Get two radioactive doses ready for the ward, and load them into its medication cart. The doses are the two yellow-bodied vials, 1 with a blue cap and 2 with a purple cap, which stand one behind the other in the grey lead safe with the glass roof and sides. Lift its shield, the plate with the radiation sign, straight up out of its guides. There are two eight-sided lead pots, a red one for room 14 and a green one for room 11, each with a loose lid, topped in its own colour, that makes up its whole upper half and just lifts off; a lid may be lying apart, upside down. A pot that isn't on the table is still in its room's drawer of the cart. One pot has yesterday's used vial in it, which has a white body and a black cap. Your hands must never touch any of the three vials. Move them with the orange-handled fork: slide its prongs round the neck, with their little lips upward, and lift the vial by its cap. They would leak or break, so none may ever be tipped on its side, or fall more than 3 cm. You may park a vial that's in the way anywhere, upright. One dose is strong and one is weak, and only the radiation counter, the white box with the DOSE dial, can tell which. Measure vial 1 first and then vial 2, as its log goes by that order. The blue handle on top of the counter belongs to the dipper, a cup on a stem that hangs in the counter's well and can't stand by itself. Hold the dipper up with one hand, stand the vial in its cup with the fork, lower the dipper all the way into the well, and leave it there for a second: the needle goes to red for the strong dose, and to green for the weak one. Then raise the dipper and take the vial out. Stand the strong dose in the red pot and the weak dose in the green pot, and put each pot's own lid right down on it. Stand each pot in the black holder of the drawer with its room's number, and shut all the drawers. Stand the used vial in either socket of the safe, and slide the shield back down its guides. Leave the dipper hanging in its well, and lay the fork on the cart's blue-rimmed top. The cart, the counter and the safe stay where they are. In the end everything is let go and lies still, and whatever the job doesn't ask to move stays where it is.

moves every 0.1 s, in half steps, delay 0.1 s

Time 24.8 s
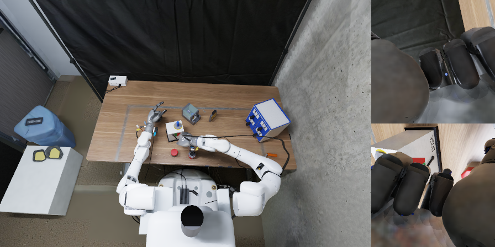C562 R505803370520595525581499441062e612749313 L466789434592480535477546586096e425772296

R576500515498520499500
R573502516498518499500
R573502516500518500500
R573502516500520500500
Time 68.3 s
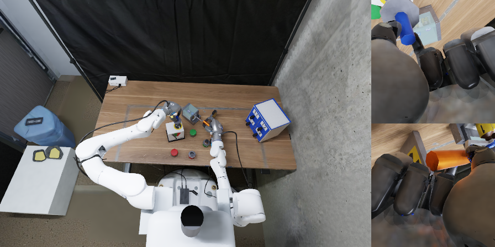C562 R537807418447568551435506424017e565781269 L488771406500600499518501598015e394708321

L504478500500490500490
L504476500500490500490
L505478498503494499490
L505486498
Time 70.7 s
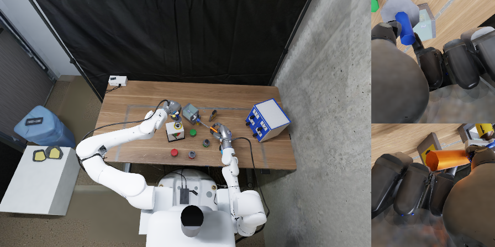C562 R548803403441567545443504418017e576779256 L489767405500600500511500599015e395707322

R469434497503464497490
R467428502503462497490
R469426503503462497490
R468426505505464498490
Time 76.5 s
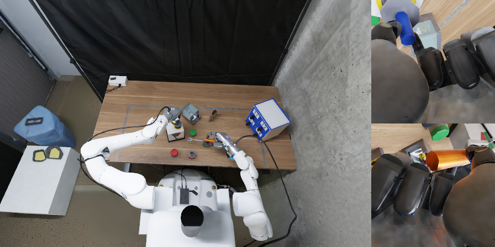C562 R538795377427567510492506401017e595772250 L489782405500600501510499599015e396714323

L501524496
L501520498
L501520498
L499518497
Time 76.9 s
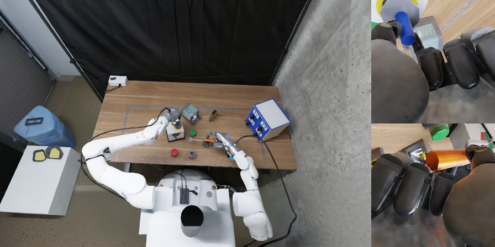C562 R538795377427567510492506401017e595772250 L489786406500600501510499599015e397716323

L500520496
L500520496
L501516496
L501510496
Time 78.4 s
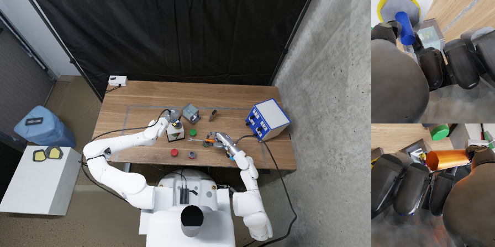C562 R538795377427567510492506401017e595772250 L489789406500600501511499599015e397717323

L499504497
L499504497
L499504497
L499504497
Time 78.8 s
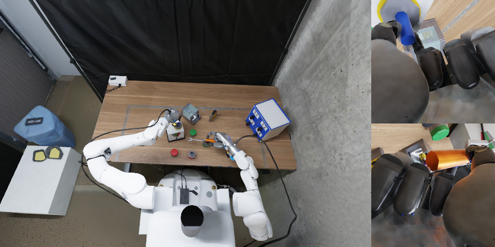C562 R538795377427567510492506401017e595772250 L489789406500600501511499599015e397717323

L499504497
L499504497
L499504497
L499504497
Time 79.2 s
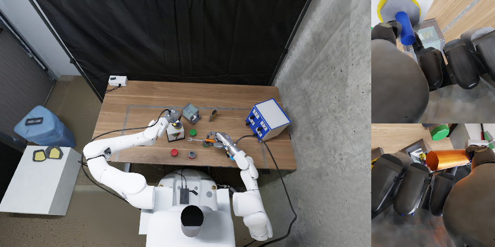C562 R538795377427567510492506401017e595772250 L489789406500600501511499599015e397717323

L499504497
L499504497
L499504497
L499504497
L499504497
L499504497
L499498497
L501492498
L500488500
L500484500
R494488526 L502472501
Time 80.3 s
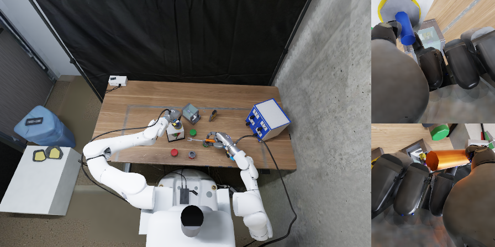C562 R538795377427567510492506401017e595772250 L489789405500600500511500599015e397717323

R486476552 L501464503
R485474550 L503468503
R485472554 L503464503
R485472561 L502456505
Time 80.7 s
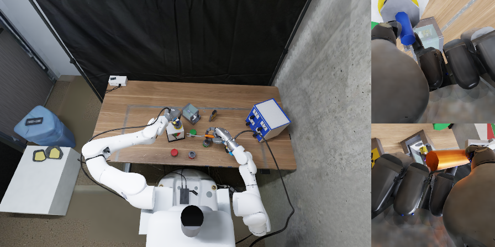C562 R537791385427567510491506401017e595774257 L489785405500600500510500599015e397715323

R486474552 L502462505
R485472550 L502462505
R485478550 L502460505
R485474550 L502458505
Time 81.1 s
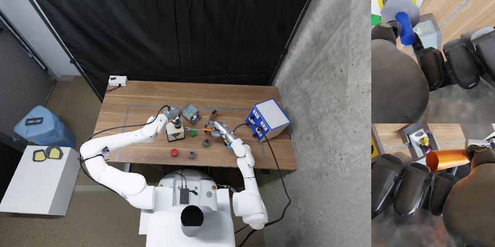C562 R534787394427567510491506401017e594775267 L489780405500600499511501599015e396713323

R491482533 L502468505
R496492516 L502466505
R499500504 L502462505
L502460505
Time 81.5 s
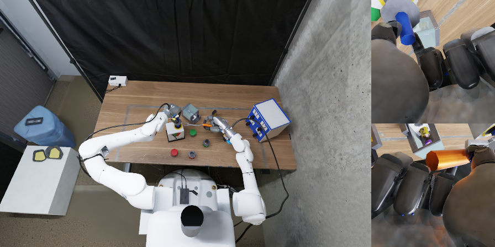C562 R533784400426567511491506401017e593776273 L489775405500600499511501599015e396711323

L502468505
L500472504
L501474503
L501472503
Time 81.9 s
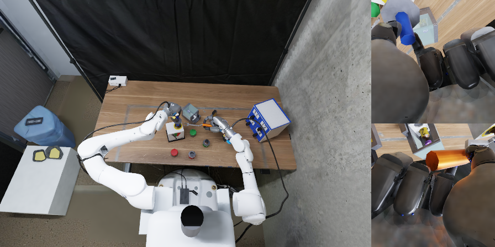C562 R533784400426567510492506401016e593776273 L489771405500600499511501599015e396709323

L501472503
L501472503
L501478503
L501486503
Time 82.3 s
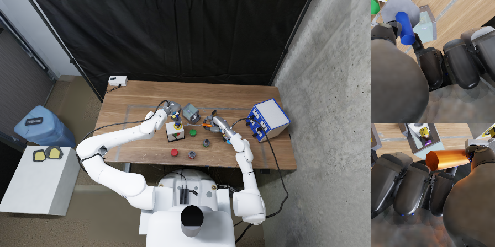C562 R533784400427567510492506401016e593776273 L489768405500600500511500599015e395708323

L501490503
L501490503
L501490503
L501490503
L501492503
L501494503
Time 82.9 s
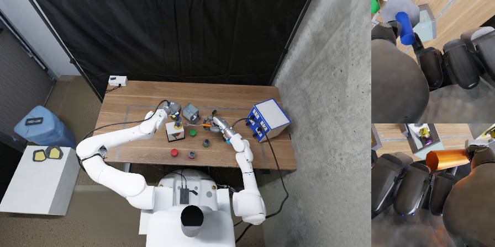C562 R533784400427567510492506401016e593776273 L489767405500600500511500599015e395708322

L499496502
hold
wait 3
R476500501
R452500501500502500490
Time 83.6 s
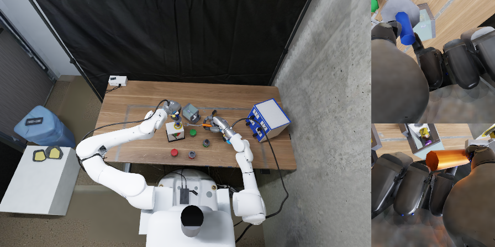C562 R532785400427567510491506401016e593776273 L489767405500600500511500599015e395707322

R444494500
R448492501
R455494504
R457494505
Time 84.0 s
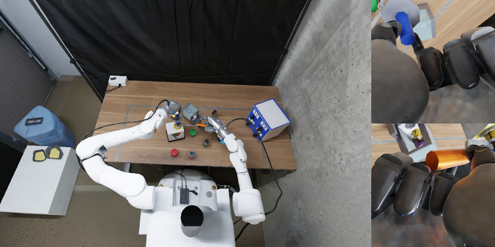C562 R523785400427568511491505401016e589777273 L489767405500600500511500599015e395707322

R473494502
R489486502
R497478501
R500462500
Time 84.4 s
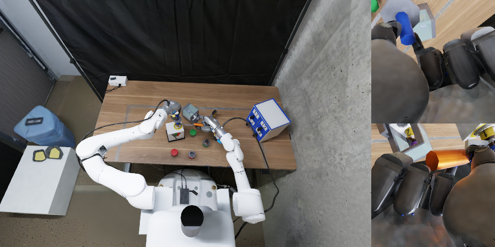C562 R519784401427567510491505401016e587778275 L489767405500600500511500599015e395707322

R500454500
R501466503
R499482502
R502494501
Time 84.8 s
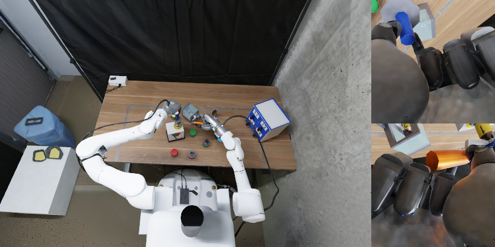C562 R519778401427567511491506401016e587778276 L489767405500600500511500599015e395707322

R502494501
R502494501
R500496500
hold
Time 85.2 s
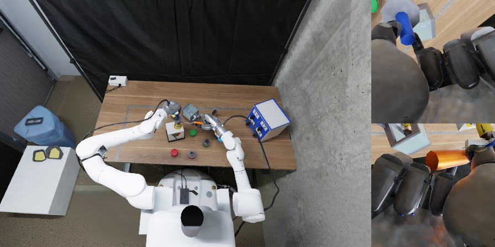C562 R519778401427567511491506401016e587778276 L489767405500600500511500599015e395707322

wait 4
R529500496
R559500491
R555506496
R551500496499512497490
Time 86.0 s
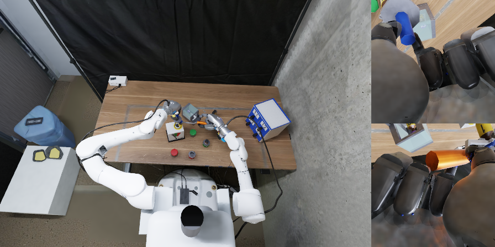C562 R525777400426566511491507401016e589777274 L489767405500600500511500599015e395707322

R555490491498520499490
R542478493500528500490
R519474495500534500490
R497468490499536502490
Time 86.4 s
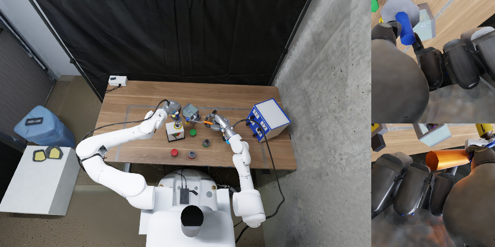C562 R535774400430568523475507403016e588778267 L489767405500600500511500599015e395707322

R489468485499536502490
R483478461499534504490
R482492437500532504490
R483514423499520504490
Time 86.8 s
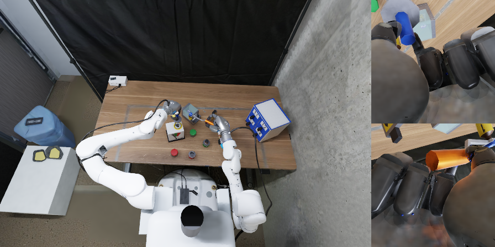C562 R536769398438568539453508412016e579779260 L489767405500600500511500599015e395707322

R484532419496510505490
R495540421495508502490
R497528447
R496530449
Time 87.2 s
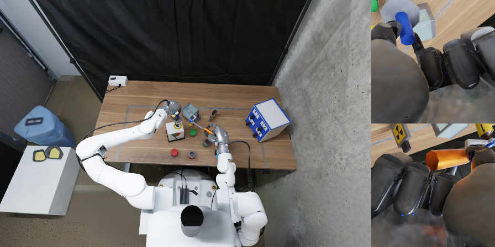C562 R534772383442567547442507419016e574775241 L489767405500600500511500599015e395707322

R499530442
R501542427
R501534449
R503534449
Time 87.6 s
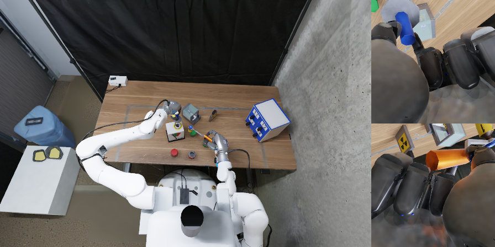C562 R534775374442566547442507419016e575769230 L489767405500600500511500599015e395707322

R502534441
R501544427
R501536449
R501536449
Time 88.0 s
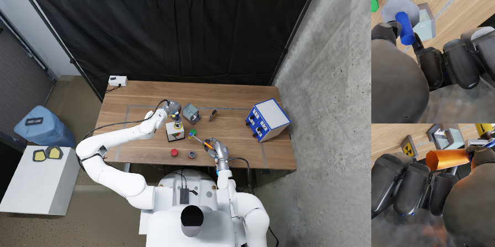C562 R534781363442566547442507419016e577760217 L489767405500600500511500599015e395707322

R502536441
R501546425
R501538449
R501536449
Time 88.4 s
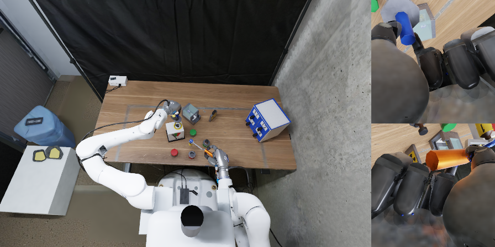C562 R535786353442566547442507419016e580752209 L489767405500600500511500599015e395707322

R500534440
R499544431
R499536448
R500528457
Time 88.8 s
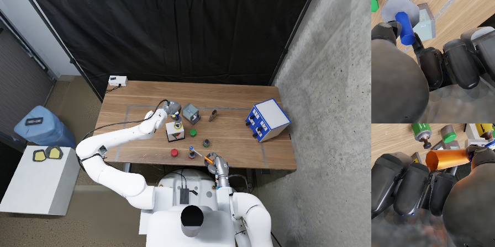C562 R535791344442566548442507419016e582745204 L489767405500600500511500599015e395707322

R500522461499498497490
R499524463
R500522468
R499518474
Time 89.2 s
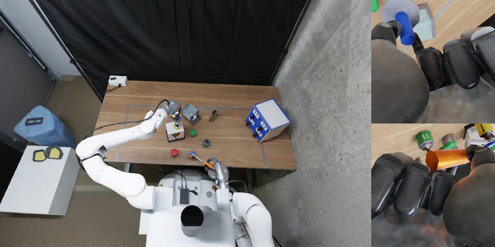C562 R536795337442567547442507419016e583739201 L489767405500600500511500599015e395707322

R498516478
R498512482
R498512482
R498512482
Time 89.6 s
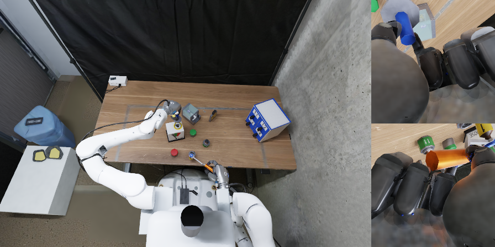C562 R536797333442567547442507419016e584737200 L489767405500600500511500599015e395707322

R498512482
R498508489
R498506493
R500504496
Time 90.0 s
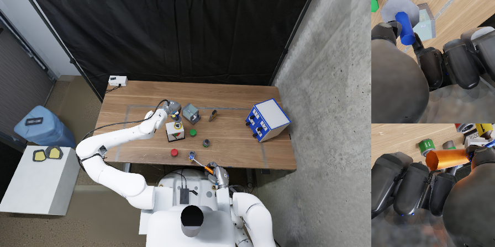C562 R536798331442567546442506419016e584736200 L489767405500600500511500599015e395707322

R499502497
R499502497
R497504497
R499502497
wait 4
R506514524508498512490
R512528547515498521490
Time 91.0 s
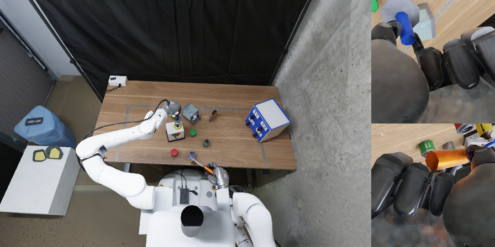C562 R535798331441566546443506418016e585737201 L489767405500600500511500599015e395707322

R522542564520500521490
R519536567522500521490
R512522546515500512490
R506514524506500502490
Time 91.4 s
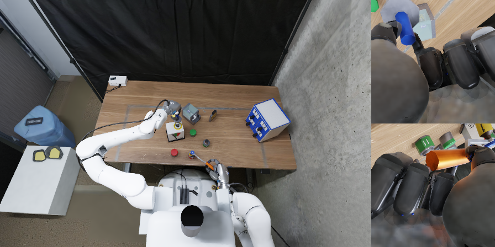C562 R538805341432550553442506419016e588750210 L489767405500600500511500599015e395707322

R501510509
R499514502
R499512502
R504510500
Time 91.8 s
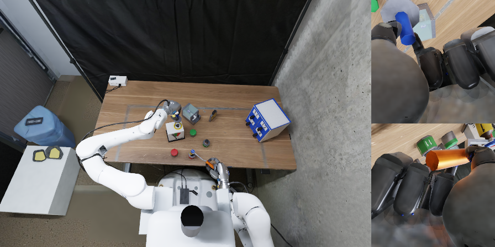C562 R539807343431549553442507419016e588753213 L489767405500600500511500599015e395707322

R508506495
R512506492
R514506492
R504500500493500491490
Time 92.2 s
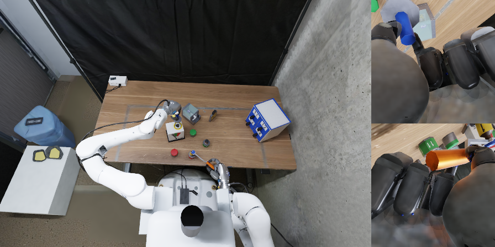C562 R540809342431549553442507419016e588753213 L489767405500600500511500599015e395707322

R493492508485500479490
R485486511485500479490
R487488512488502482490
R490496509490502487490
